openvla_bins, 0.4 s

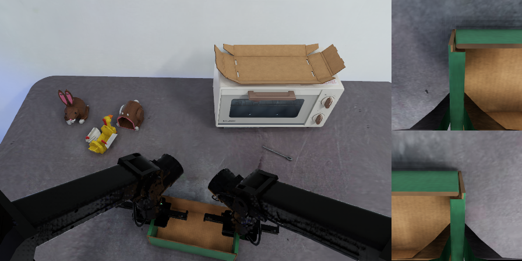R 103 262 686, -2 62 79, 98 16 -11, 8. L -105 238 703, 0 64 77, 98 15 -12, 8. Camera 739, 1 -62 -79

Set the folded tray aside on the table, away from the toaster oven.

129 128 128 129 128 127 0 128 129 127 127 128 127 0
